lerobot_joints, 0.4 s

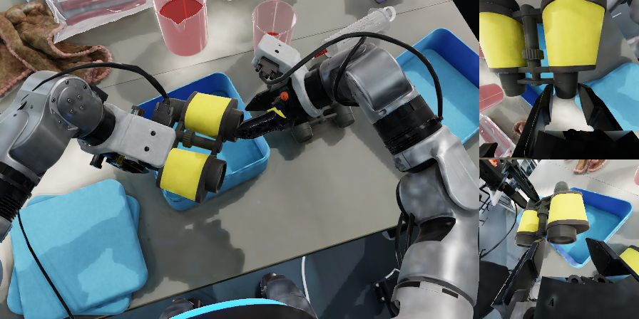R joints -71 -51 38 26 49 60 63, 349 -80 138, 11 79 -61, 76 -46 -46, 61. L joints -96 49 -84 24 -27 -3 -77, 329 68 128, -6 -35 -94, -83 53 -14, 34. Camera 87 -9 667, 36 -8 -93, -23 -97 0
{"right_j1.pos": -70.5, "right_j2.pos": -50.6, "right_j3.pos": 38.4, "right_j4.pos": 26.3, "right_j5.pos": 48.8, "right_j6.pos": 60.3, "right_j7.pos": 62.9, "right_grip.pos": 74, "left_j1.pos": -96.3, "left_j2.pos": 49.3, "left_j3.pos": -83.8, "left_j4.pos": 24.0, "left_j5.pos": -27.5, "left_j6.pos": -3.1, "left_j7.pos": -77.1, "left_grip.pos": 41}

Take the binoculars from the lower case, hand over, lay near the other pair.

{"right_j1.pos": -69.0, "right_j2.pos": -48.6, "right_j3.pos": 37.1, "right_j4.pos": 25.0, "right_j5.pos": 50.3, "right_j6.pos": 61.1, "right_j7.pos": 59.3, "right_grip.pos": 75, "left_j1.pos": -96.3, "left_j2.pos": 49.3, "left_j3.pos": -83.8, "left_j4.pos": 24.0, "left_j5.pos": -27.5, "left_j6.pos": -3.1, "left_j7.pos": -77.1, "left_grip.pos": 0}
